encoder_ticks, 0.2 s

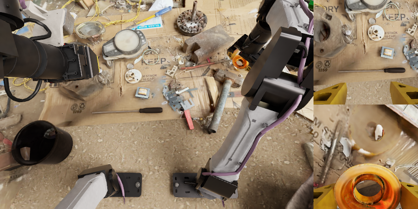R joints -21 133 117 -70 1 27, 435 -323 63, 7 -4 -100, -75 -66 -2, 64. L joints 13 68 83 -76 12 5, 259 173 274, 51 -9 -85, 4 -99 14, 46. Camera 38 -9 573, 39 2 -92, 1 -100 -2
1809,3557,3380,1249,2057,2355,64,2190,2823,2991,1189,2181,2103,46

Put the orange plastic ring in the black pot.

1845,3482,3320,1234,2017,2380,58,2194,2784,2935,1255,2239,2049,45
